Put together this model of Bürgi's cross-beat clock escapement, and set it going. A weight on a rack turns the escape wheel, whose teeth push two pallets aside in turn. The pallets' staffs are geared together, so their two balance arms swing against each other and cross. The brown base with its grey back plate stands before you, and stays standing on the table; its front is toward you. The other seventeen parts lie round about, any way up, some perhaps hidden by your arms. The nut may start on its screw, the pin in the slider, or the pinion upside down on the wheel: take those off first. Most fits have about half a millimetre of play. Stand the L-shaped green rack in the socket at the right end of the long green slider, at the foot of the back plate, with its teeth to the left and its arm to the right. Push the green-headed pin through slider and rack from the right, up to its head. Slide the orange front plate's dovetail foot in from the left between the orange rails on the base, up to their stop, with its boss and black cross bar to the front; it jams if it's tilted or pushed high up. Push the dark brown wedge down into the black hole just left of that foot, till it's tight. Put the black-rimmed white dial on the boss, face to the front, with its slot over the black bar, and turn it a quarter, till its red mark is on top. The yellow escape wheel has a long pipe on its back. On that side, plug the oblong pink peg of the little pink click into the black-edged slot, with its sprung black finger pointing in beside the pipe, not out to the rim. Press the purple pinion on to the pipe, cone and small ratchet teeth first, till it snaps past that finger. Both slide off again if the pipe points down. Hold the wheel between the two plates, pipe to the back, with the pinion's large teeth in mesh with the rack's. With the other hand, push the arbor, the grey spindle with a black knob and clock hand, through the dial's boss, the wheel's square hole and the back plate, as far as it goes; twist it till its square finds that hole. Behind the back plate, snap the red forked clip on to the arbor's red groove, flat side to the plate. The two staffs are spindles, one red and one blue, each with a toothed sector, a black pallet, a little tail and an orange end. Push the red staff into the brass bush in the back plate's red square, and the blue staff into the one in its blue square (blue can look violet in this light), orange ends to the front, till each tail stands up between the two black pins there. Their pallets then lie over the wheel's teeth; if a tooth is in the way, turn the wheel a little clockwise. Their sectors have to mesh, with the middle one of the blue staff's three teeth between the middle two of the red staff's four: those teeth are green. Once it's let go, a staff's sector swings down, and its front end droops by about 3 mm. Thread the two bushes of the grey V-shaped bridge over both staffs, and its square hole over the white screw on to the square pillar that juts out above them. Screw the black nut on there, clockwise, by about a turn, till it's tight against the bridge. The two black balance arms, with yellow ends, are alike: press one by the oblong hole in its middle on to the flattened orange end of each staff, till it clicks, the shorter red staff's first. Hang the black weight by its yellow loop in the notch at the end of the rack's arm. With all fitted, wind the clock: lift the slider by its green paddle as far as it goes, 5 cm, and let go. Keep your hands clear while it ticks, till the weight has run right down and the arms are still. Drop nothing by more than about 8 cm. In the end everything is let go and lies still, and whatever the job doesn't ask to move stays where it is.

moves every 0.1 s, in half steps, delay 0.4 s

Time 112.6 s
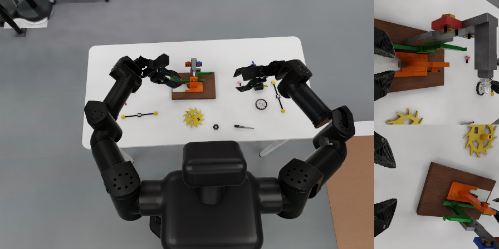C572 R557787395451586517479470593050e620713305 L489792397572570503504500400021e425719316

R521504504495506481500
R521504504497506480500
R520504502497504480500
R520504502494506479500
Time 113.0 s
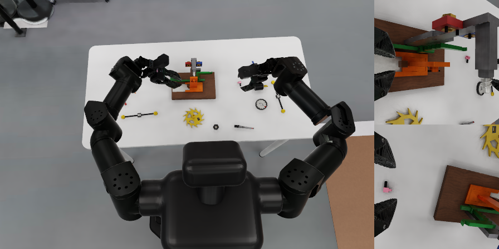C572 R563789395466593515479477595050e618711307 L489792397572570503504500400021e425719316

R521504504494506479500
R522506505497506480500
R525506503497506480500
R524506501494506479500
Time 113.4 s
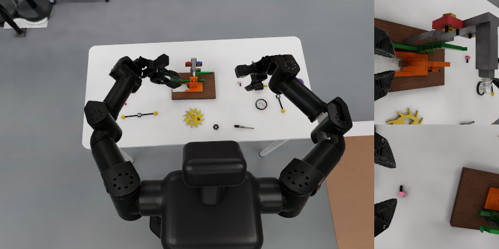C572 R568791395482597513481483597050e616710310 L489793397572570502504500400021e425719316

R522504505495506481500
R522506505495506481500
R525506503495508478500
R527506505495508478500
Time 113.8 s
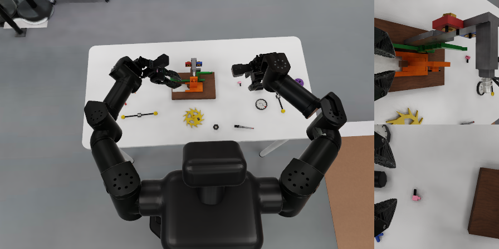C572 R574792396497599510484490598050e612709314 L489793397572570502504500400021e425719316

R525506506495506478500
R528506506494508477500
R525506503494508477500
R512504503497504487500
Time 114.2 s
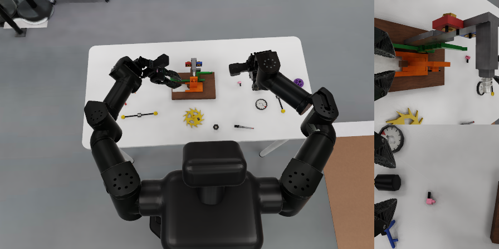C572 R579794397513599506488495599050e606709318 L489793397572570502504500400021e425719316

hold
hold
hold
hold
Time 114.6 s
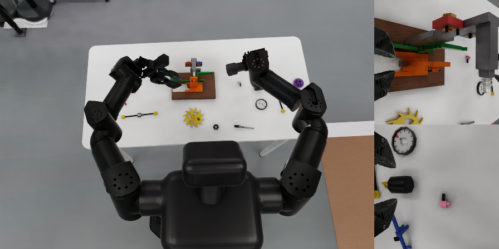C572 R584795397527596502492500600050e600709322 L489793397572570502504500400021e425719316

R501498502
R501498502500496503500
R500498503500494503500
R502498503
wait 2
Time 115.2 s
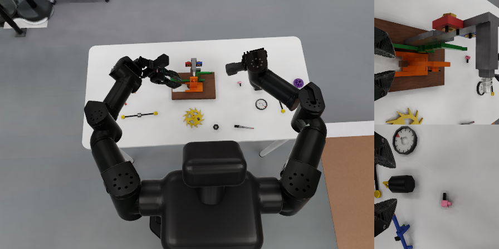C572 R584795397527596502491500600050e599709322 L489793397572570502504500400021e425719316

hold
hold
hold
hold
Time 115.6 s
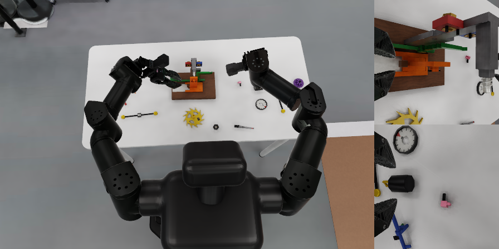C572 R584795398526596502490500599050e600709322 L489793397572570502504500400021e425719316

hold
R508522501
R514542502498498501500
R511544494
R506536495
R503530498
R503528498
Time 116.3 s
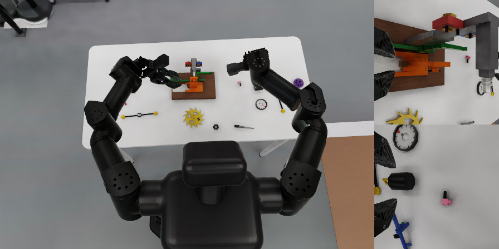C572 R586799399526597503489500599050e599710322 L489793397572570502504500400021e425719316

R500522497
R499518498
R499514498
R499514498
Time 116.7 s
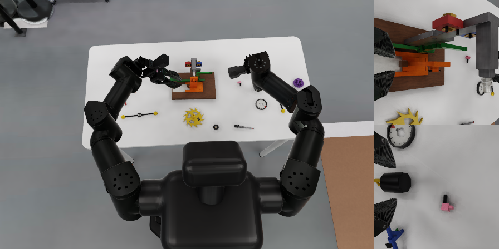C572 R588805399526597503489500599050e597712321 L489793397572570502504500400021e425719316

R499516498
R498518497
R498512497
R498506497
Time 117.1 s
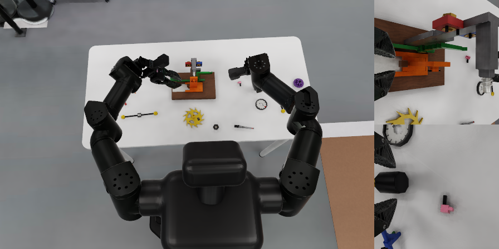C572 R589807399526597502489500599050e596714321 L489793397572570502504500400021e425719316

R496502498
R496502498
R496502498
R496502498
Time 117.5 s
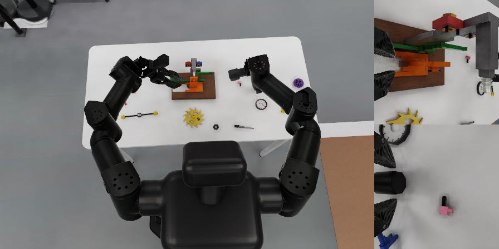C572 R589809399526597502489501599050e595714321 L489793397572570502504500400021e425719316

R496502498
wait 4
R500500500500500500460
R500500500500500500460
R500500500500500500461
R500500500500500500465
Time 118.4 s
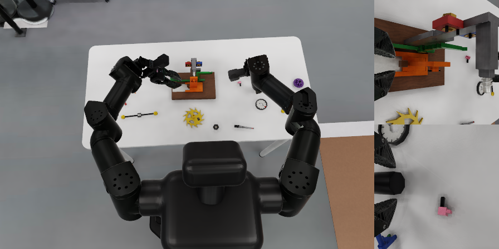C572 R589809398526597502489501599050e595714321 L489793397572570502504500400021e425719316

R500500500500500500465
R500500500500500500465
hold
hold
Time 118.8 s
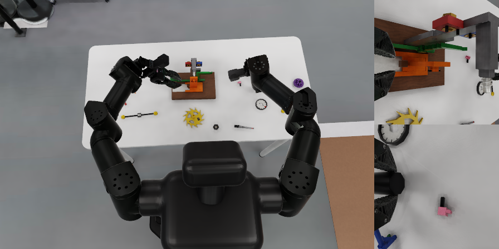C572 R589809398526597502489501599036e595714321 L489793397572570502504500400021e424719315

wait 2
R500480500 L501486476503494495528
R500460500 L500472452506488488528
R496438501500502510490 L505458422508484481521
R489426496498506517490 L515448409511480476508
R480434490495508527490 L516450404511478476500
R472450487493510533490 L515454406510478477500
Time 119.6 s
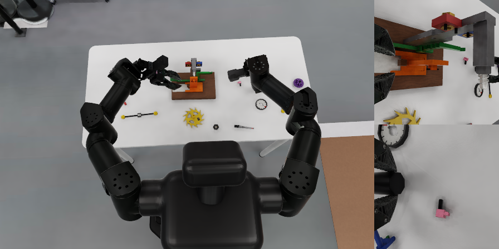C572 R587807397525597501488502599036e598713321 L488790393574567508510502400042e416719308

R471458482494510535490 L517454415508478478500
R468460479494510535490 L515456422507476477500
R467460478494512535490 L516462434507478477500
R465460479496512534490 L514472440504480479500
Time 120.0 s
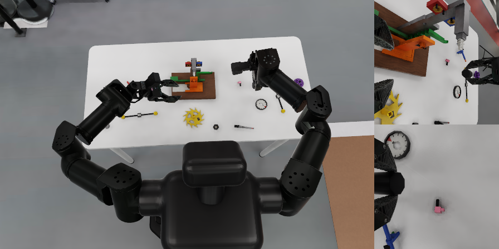C572 R582795394506600495493505600036e605709319 L489780377581552528529507405049e396717289

R464460477496514534490 L513478454503484485500
R463460478496516534490 L512484463501488489500
R463460478496516531490 L513478464502484483500
R460460475498516532490 L515474458503478478500
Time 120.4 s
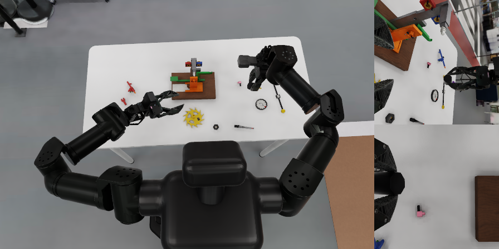C572 R573788389480598491499509600036e612708315 L491771364581536546547507412049e388713275

R456462473498518532490 L518478452501476476500
R459462474496520531490 L521478455501476476500
R453462473496520531490 L522480463503476475500
R452462474497522528490 L522480467502476473500e519548475
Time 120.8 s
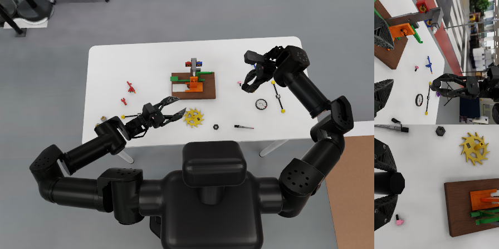C572 R563780383455589492507513599036e618709309 L493766358577525558560502420049e386712269

R449462471495524527490 L523484471499476473500e523556474
R448462470495524527490e516530459 L521482478501476472500
R447464471493524523490e509536463 L523484484501478472500
R441464470490526523490 L521492488502476473500
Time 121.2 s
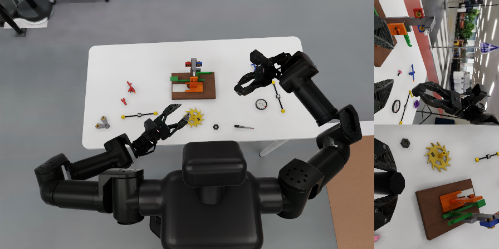C572 R552773378436577498520519596036e623712302 L497762350568510573573492433049e388718264

R434462468490526523490 L522492493502476473500
R435464470488526520490 L523496494501478472500
R435468470484526518490 L520496497500482474500
R432468472481526518490 L517500499501484479500
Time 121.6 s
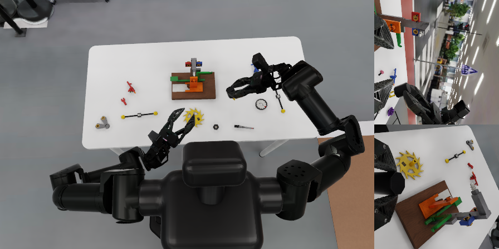C572 R541766372424565508534530589036e625718295 L501757348554496584581477447049e395730260

R441472477484520515490 L508500501501490489500
R449474484486516514490 L502502503
R456478489485514510490 L498500504
R456478489483514511490e486508508
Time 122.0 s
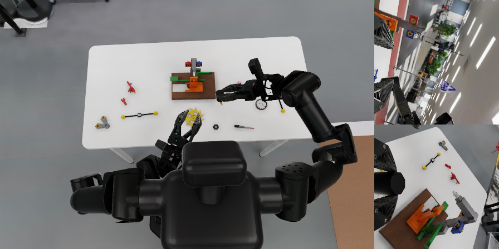C572 R528760366420558517548544576036e621727291 L505756347540487591582462458049e405742257

R449476487476516511490e493500511
R452486484471516508490
R452486487473512508490
R456486489478510507490
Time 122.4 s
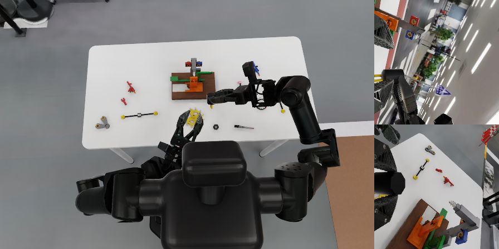C572 R518756362418554519552557564036e614735292 L506756347539487591583461459049e408745256

R476490499489506506490
R490492500
R500496503
R501494504
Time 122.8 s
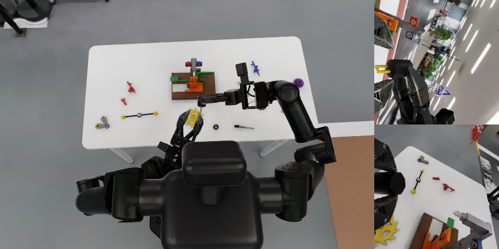C572 R510755359418554517555570546036e612735293 L505756347538486591583461459049e408745256

R499494506
R498492504
R500494503
R500496503
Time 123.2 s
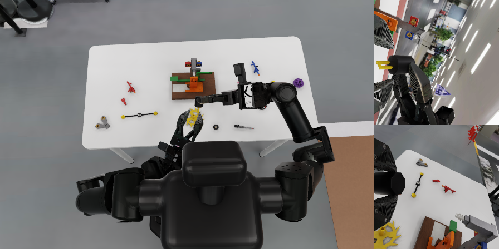C572 R508755358417553517555571545036e611736294 L505756347538486591583461459049e408745256

hold
hold
hold
hold
L508494519500502497500
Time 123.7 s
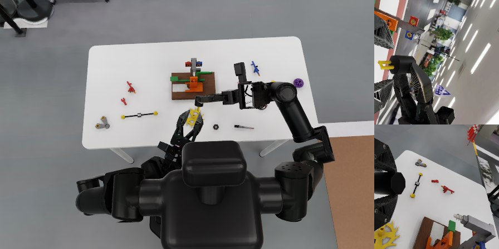C572 R508754359417553517554571545036e611736294 L505756347538486591583461459049e409745256

L514492534499504496500
L512492534499504496500
L511494527
L510496523
L509496518
L507500515
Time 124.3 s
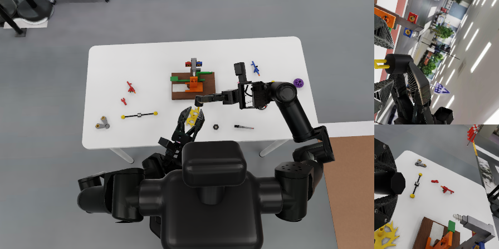C572 R508754359417553517554571545036e611736294 L508755352540485590580458457049e410746259

L507500515
L503500510
L503500510
L504502512
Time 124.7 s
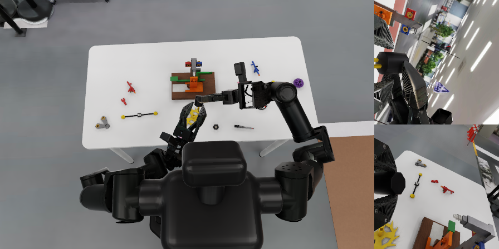C572 R508754359417553517554571545036e611736294 L510754356540485590580458457049e411747261

L504500512
L502500506
hold
hold
